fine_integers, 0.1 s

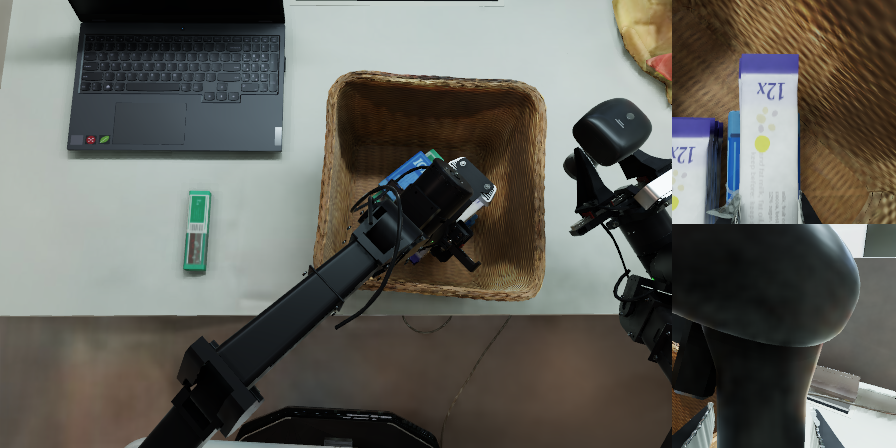R 496 -295 224, 81 57 17, 58 -82 0, 46. L 421 -133 76, 26 -47 -84, -72 -67 15, 27. Camera 214 24 914, 23 1 -97, 6 -100 0
49585,-29490,22441,-16880,-5383,-20064,4625,42083,-13294,7642,25207,-10349,6196,2735

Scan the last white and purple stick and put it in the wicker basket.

49589,-29497,22435,-16886,-5368,-20048,86,42162,-13217,7862,25209,-10379,6302,3834
